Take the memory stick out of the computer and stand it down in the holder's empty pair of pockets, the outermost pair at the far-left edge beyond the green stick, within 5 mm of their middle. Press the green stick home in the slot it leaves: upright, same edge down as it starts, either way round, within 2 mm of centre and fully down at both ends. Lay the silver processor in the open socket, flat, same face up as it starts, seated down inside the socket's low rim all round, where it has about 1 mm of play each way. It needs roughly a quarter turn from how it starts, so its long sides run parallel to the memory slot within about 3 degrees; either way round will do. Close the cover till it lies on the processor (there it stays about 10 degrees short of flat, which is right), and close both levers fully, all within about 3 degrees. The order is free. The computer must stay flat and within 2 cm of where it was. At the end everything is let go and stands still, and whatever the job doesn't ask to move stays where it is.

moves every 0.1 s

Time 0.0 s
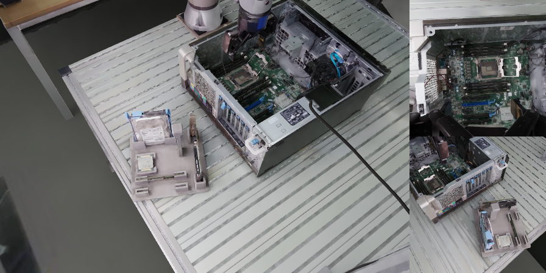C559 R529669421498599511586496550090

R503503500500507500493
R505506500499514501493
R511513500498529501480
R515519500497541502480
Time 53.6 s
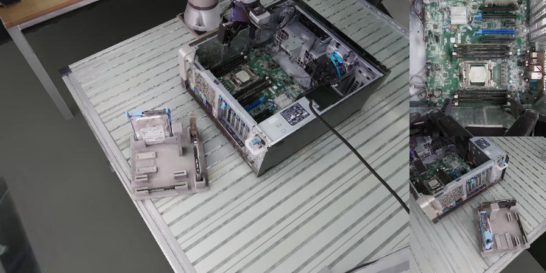C559 R526684443500600500417500444090

hold
hold
hold
hold
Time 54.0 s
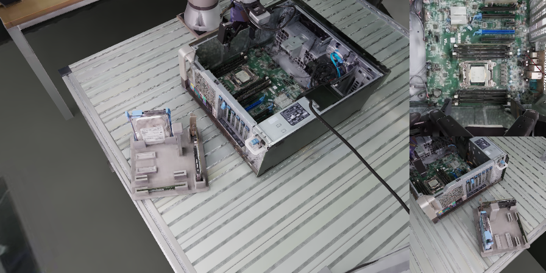C559 R526684443500600500417500444090

done
